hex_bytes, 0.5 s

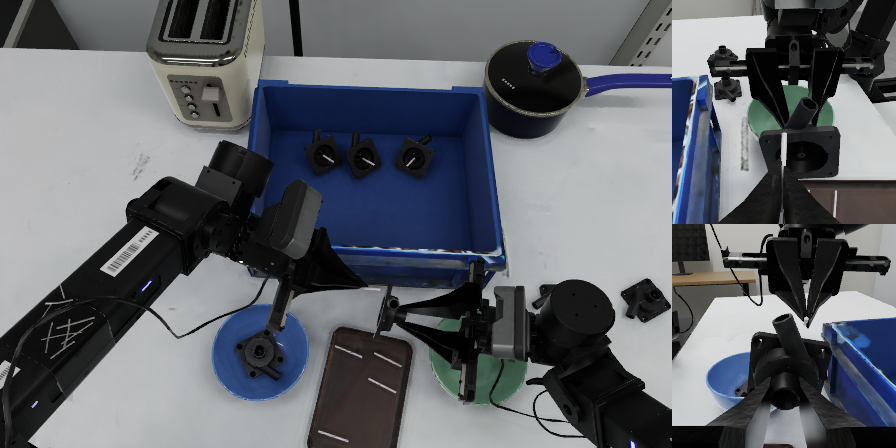R 84 621 184, -98 6 19, 19 2 98, 18. L 19 589 214, 87 42 -23, -24 -4 -97, 1. Camera 776, 0 90 44, 100 0 0

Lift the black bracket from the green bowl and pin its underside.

7FE8018057F47FD816FFF800800800800800800FFF
